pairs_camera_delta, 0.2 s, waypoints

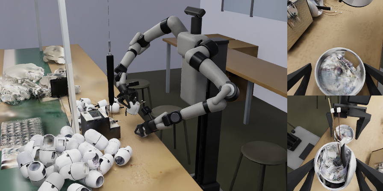R -59 56 1938, 49 83 -25, -65 16 -74, 67. L -8 188 1876, -60 30 74, 71 -22 67, 89. Camera 857, 0 -94 -34

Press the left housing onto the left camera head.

R: position x=+4 y=+2 z=-5 rotation rx=-2.9 ry=+4.8 rz=-2.5 grip=-10 | L: position x=+3 y=+4 z=+3 rotation rx=+2.5 ry=-0.2 rz=+0.9 grip=+1
